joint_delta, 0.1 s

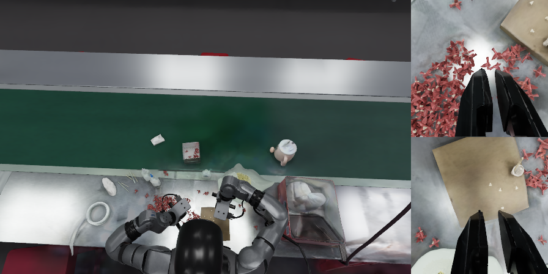R joints -73 -47 61 -5 9 -17 91, 197 -53 94, -35 15 -93, 24 97 7, 14. L joints -19 66 -9 -51 -98 75 34, 187 98 63, 39 -41 -82, -74 -67 -2, 9. Camera 17 -5 1030, 49 3 -87, 6 -100 0

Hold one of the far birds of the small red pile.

R458536564547488472505499 L448512416521458489538500
